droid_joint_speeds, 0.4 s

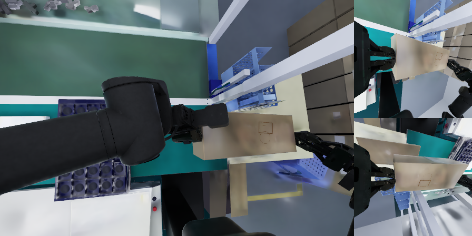R joints 45 -29 -54 -130 6 -19 73, 285 -384 349, 55 41 -72, 80 -4 59, 0. L joints 70 129 68 -128 84 40 -22, 299 9 342, -15 -59 -79, -98 0 18, 0. Camera 303 194 875, 10 -20 -98, -3 -98 19

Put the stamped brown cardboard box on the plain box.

[0.00, 0.08, -0.11, 0.33, 0.11, -0.42, -0.12, 1.00, 0.20, 0.28, 0.04, 0.14, 0.13, -0.14, 0.22, 1.00]
